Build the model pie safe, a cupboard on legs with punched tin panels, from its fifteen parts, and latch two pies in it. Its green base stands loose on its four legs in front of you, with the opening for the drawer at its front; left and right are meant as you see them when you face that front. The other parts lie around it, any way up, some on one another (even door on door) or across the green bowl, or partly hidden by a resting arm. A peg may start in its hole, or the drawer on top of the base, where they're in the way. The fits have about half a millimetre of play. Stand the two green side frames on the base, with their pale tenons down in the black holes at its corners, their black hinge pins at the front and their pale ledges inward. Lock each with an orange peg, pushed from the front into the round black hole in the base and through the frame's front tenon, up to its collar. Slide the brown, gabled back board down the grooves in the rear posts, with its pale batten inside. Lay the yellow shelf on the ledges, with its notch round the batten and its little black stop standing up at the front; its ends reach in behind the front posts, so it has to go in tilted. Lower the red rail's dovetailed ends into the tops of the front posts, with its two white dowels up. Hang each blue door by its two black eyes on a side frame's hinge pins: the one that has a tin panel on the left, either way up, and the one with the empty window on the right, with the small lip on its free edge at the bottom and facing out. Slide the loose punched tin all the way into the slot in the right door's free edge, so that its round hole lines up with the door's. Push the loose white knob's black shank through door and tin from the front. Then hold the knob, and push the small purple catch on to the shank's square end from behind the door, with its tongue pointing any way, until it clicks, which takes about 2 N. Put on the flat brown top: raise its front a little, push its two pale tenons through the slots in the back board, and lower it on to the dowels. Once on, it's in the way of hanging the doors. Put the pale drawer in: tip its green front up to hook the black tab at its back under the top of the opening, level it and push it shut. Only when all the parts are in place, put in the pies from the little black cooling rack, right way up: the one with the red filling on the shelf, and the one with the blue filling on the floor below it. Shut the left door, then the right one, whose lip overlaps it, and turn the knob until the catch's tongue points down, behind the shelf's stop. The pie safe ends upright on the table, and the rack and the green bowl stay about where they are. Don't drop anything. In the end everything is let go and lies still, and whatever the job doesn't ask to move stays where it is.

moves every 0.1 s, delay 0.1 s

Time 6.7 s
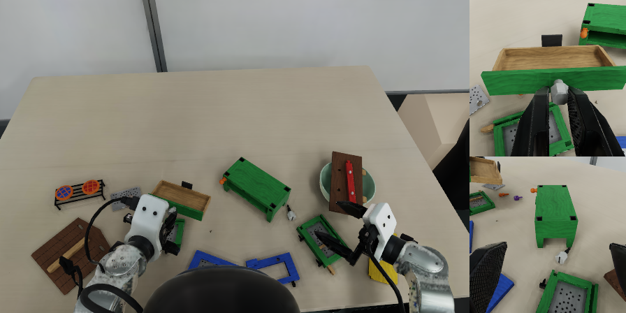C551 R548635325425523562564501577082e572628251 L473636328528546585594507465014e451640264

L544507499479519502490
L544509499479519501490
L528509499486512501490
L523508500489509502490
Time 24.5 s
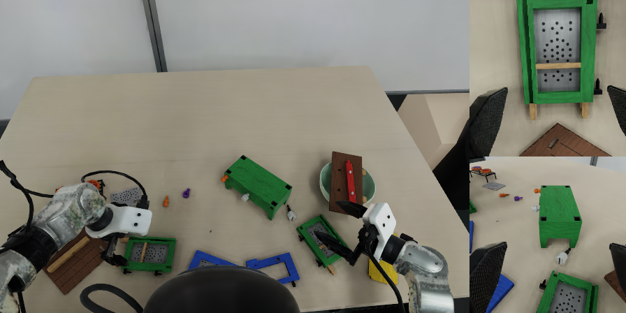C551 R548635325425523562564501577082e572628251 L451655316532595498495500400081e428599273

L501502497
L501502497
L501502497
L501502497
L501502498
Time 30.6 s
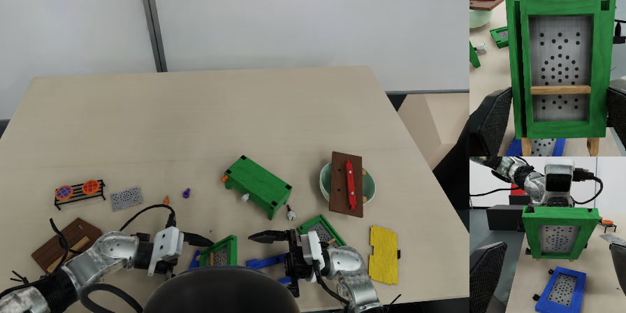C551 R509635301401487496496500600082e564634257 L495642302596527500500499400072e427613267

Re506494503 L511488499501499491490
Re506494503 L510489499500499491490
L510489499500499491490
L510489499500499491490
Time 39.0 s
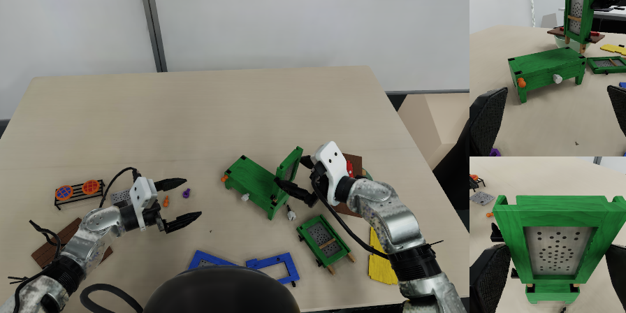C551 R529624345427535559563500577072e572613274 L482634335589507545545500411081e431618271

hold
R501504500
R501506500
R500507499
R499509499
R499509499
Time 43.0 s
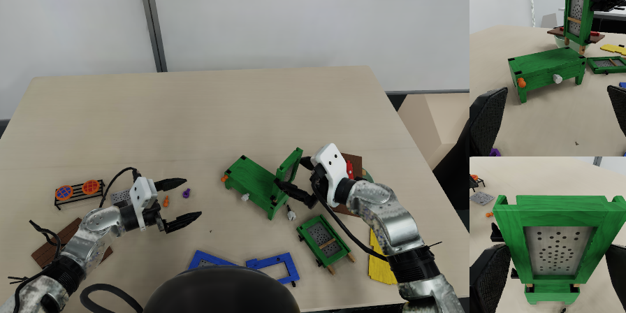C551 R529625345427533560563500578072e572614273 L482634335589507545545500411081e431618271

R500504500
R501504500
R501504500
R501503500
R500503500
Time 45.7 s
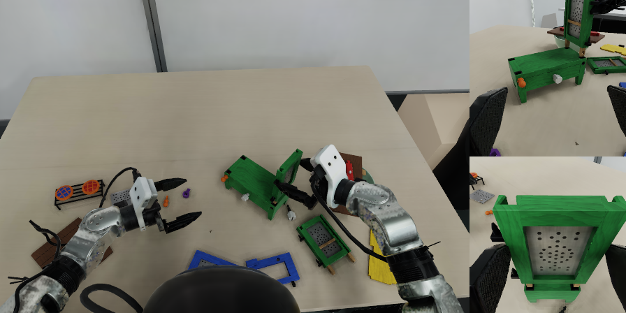C551 R529626345427534559563500577072e572614273 L482634335589507545545500411081e431618271

R500509500
R500510500
R501511500
R501513499
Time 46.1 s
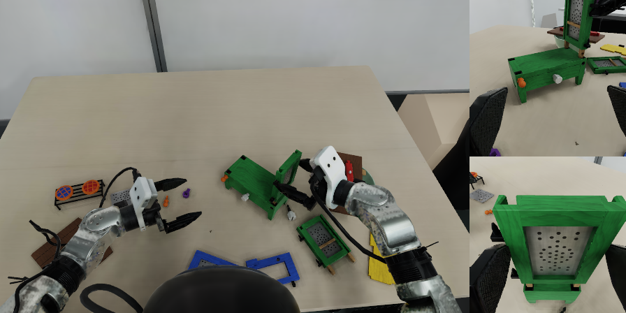C551 R528627345427533559563499578072e572615273 L482634335589507545545500411081e431618271

R501514499
R500500500500500500490
hold
hold
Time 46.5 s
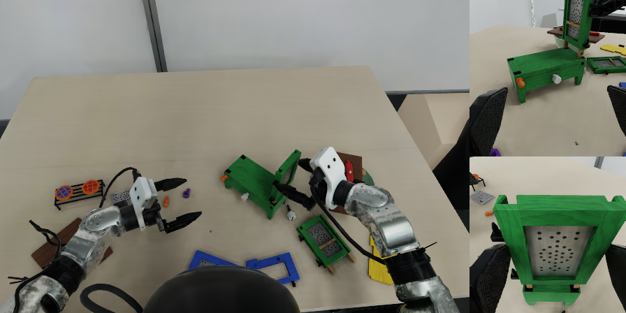C551 R528627345426532559562498578072e572615273 L482634335589507545545500411081e431618271

hold
hold
R500497500
R500494500
R500492500
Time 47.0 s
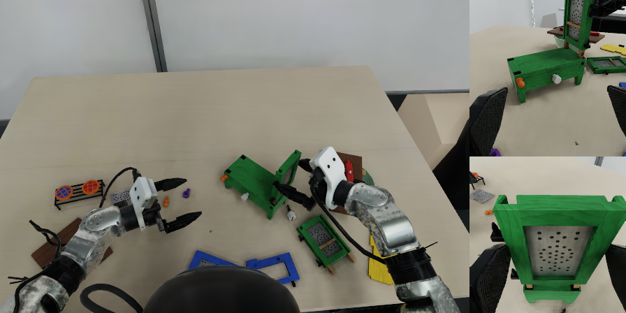C551 R528627345427533559562498578072e572615273 L482634335589507545545500411081e431618271

R500491500
R499494499
R499497499
hold
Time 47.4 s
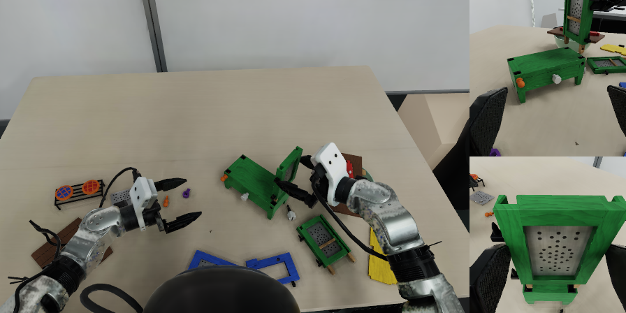C551 R528624345427533560563498578072e572614274 L482634335589507545545500411081e431618271

hold
hold
hold
hold
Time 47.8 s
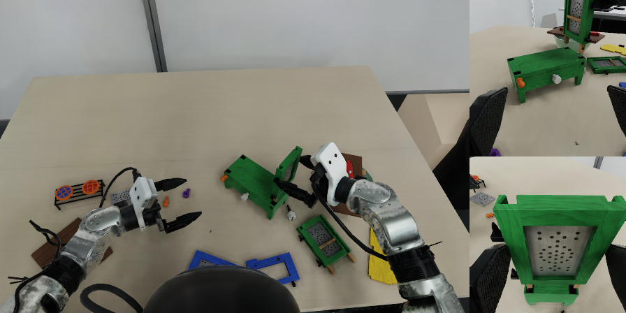C551 R528624345427533559562498578072e572614274 L482634335589507545545500411081e431618271

hold
R500501500499501501490
R500501501498502501490
R500503500
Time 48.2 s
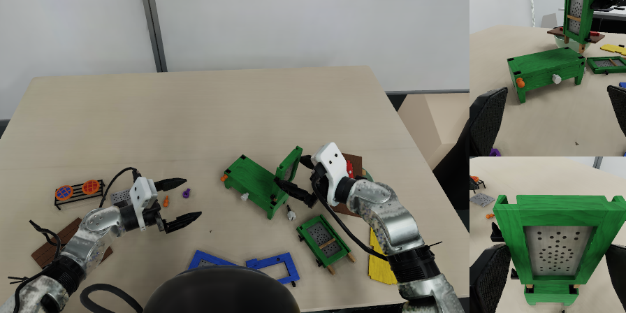C551 R528624345427533560563499578072e572614273 L482634335589507545545500411081e431618271

R499505500
R499505500
R499504501
R500504501
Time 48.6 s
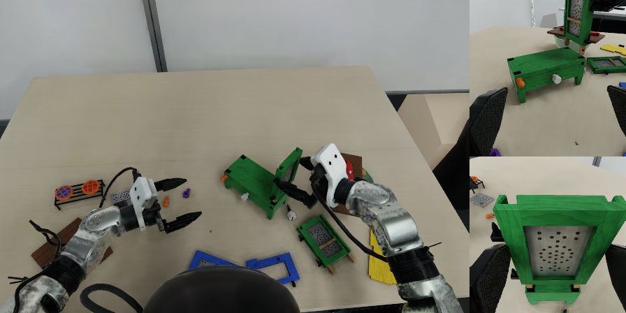C551 R528625345427533560564500577072e572614273 L482634335589507545545500411081e431618271

R500504501
R500503500
R500503500
R500503500
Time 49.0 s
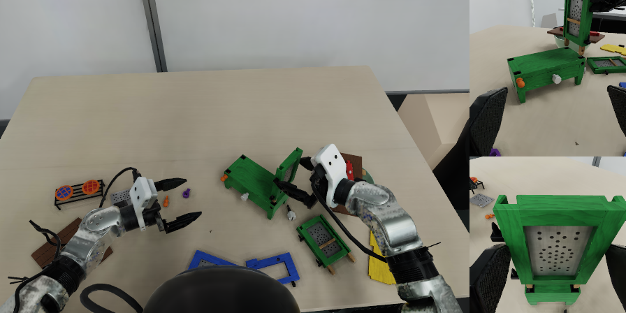C551 R528626345427533560564501577072e572615273 L482634335589507545545500411081e431618271

hold
hold
hold
hold
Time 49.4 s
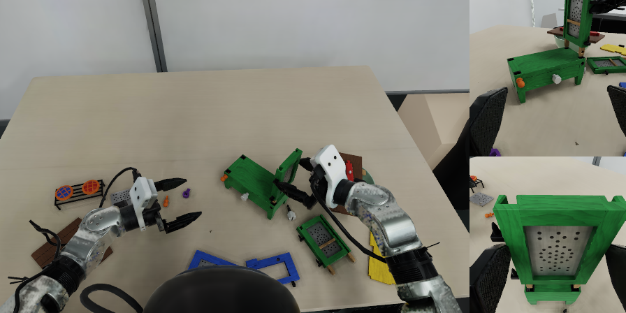C551 R528626345427533560564500577072e572615273 L482634335589507545545500411081e431618271

hold
R500501500
R500501500
R500502500
hold
R500502500
R500502500
R500502500
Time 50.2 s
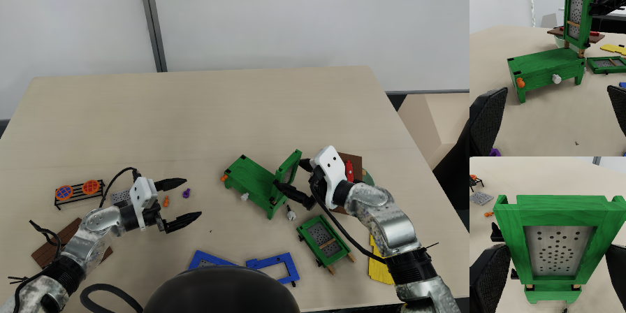C551 R528627345427533560564500577072e572615273 L482634335589507545545500411081e431618271

R500502500
hold
R500502500
R500502500
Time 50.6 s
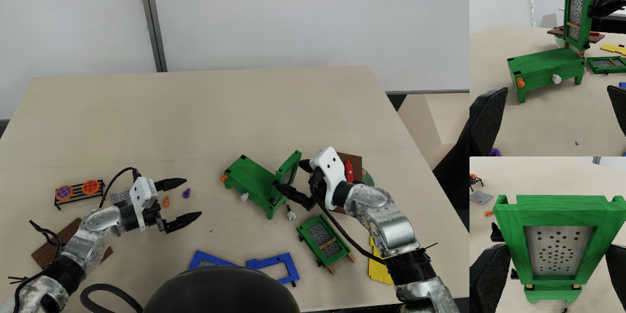C551 R528627345427533560564500577072e572615273 L482634335589507545545500411081e431618271

R500503500
R500505500
R500507501
R499509500
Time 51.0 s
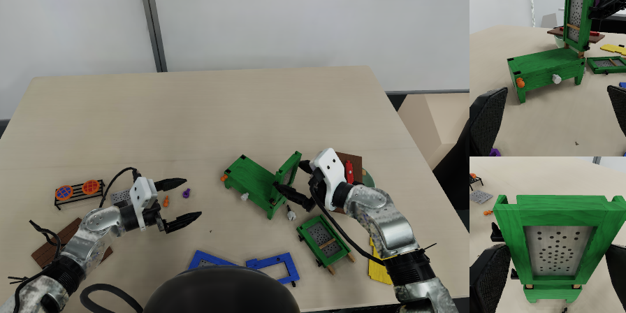C551 R528628345427532560564500577072e572616273 L482634335589507545545500411081e431618271

R500511500
R500508500
R500508500
R500505500
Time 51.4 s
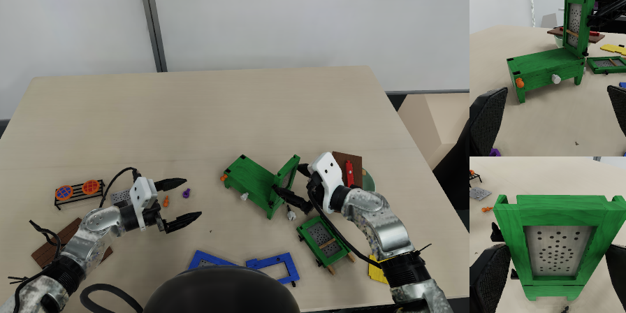C551 R528632345427533560564501577072e571617273 L482634335589507545545500411081e431618271

R500502500
R500502500
R500502500
R500502500
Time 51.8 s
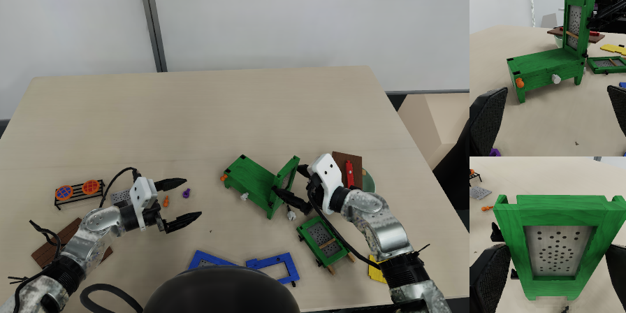C551 R528632345427532560564500577072e571618272 L482634335589507545545500411081e431618271

R500502500
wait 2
L503505505499494501462
L505509510498488502462
L510515515497485503466
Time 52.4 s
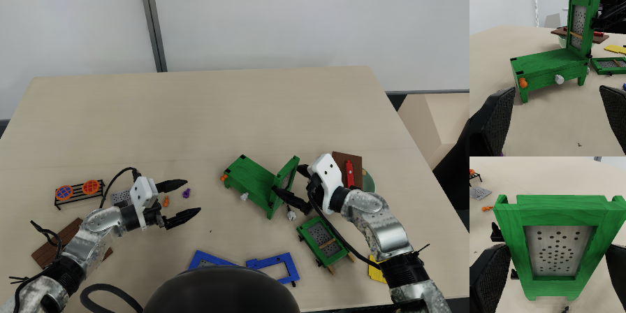C551 R528632345427532560564500577072e571618273 L482634336587507549549500413060e431618271

L512518518497484504484
L513521521496484504494
L512519521497486504500
L509515517498489503500
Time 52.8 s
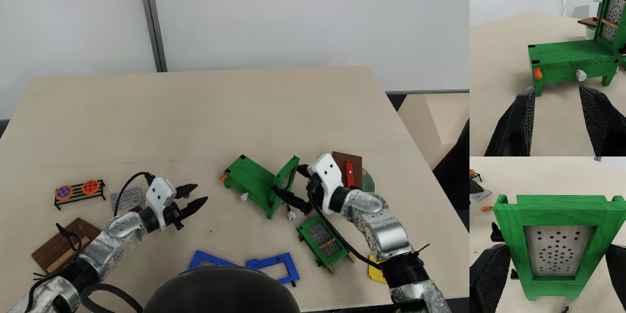C551 R528632345427532560564500577072e571618273 L486641342576512564565498424036e434621272

L506513514499491503500
L506511512500494503500
L506509511500496502500
L504507509500496502500
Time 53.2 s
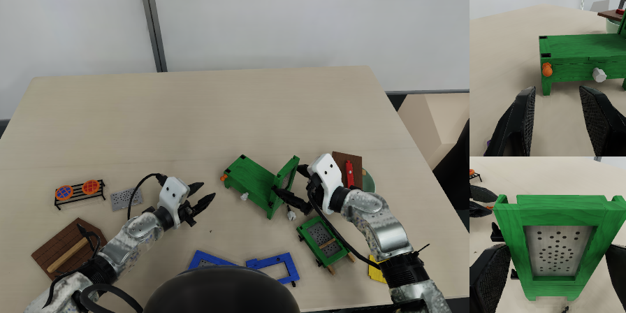C551 R528632345427532560564500577072e571618273 L489645347568515572573498431036e438624275

L504505508500497502500
L505504507500498502500
L505505506500498502500
L504505506
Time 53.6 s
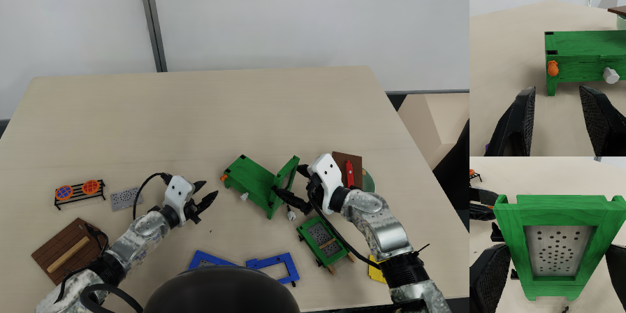C551 R528632345427532560564500577072e571618273 L490647350565516574575498434036e441625276

L504503505501498502500
L503500503
L503498501
L503498500
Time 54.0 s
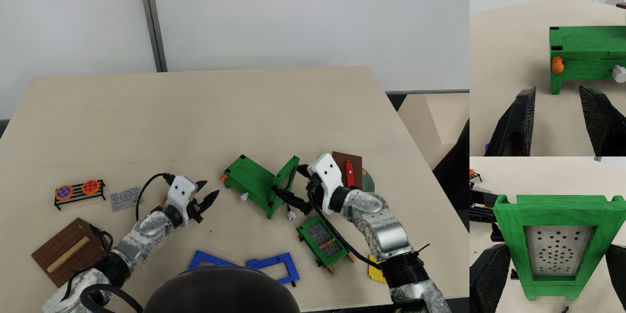C551 R528632345427532560564500577072e571618273 L491649351563517576577499437036e443626277

L503498500
L503498500
L503498500
L502499500
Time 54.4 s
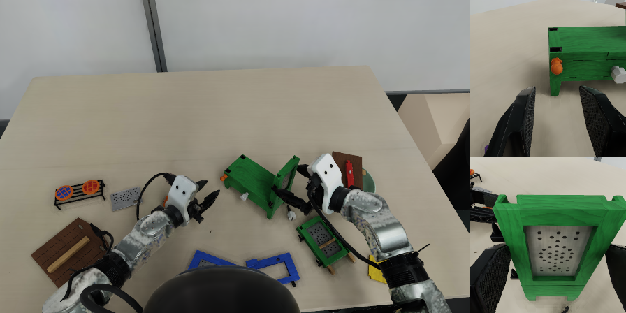C551 R528632345427532560564500577072e571618273 L491649351563517576577500436036e443625277

hold
hold
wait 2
L505501506
L508502510
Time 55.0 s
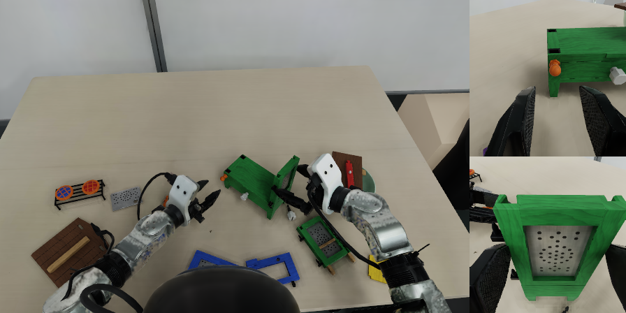C551 R528632345427532560564500577072e571618273 L492649352563517576577500436036e443625278

L508504511
L502504507
L502503506
L503503506
